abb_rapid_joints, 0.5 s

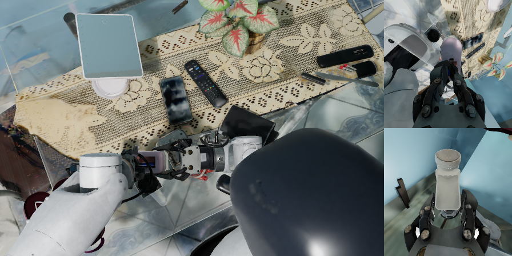R joints -75 -69 51 -102 88 23 12, 382 93 218, 40 91 12, -83 41 -37, 59. L joints 131 41 -138 -121 -145 38 30, 389 146 250, 26 -25 -93, 83 -43 35, 0. Camera 116 134 1200, 29 -16 -94, -49 -87 0
T_ROB_R: MoveAbsJ [-74.7,-68.5,51.1,-101.9,88.4,23.2,12.4], vmax, fine, tool0;
T_ROB_R: g_MoveTo 58.8;
T_ROB_L: MoveAbsJ [131.3,40.6,-137.6,-121.0,-144.6,37.8,29.9], vmax, fine, tool0;
T_ROB_L: g_MoveTo 0.0;

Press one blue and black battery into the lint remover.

T_ROB_R: MoveAbsJ [-74.7,-68.6,51.1,-101.9,88.5,23.3,12.4], vmax, fine, tool0;
T_ROB_R: g_MoveTo 18.5;
T_ROB_L: MoveAbsJ [134.2,43.1,-138.1,-120.2,-143.9,35.0,28.8], vmax, fine, tool0;
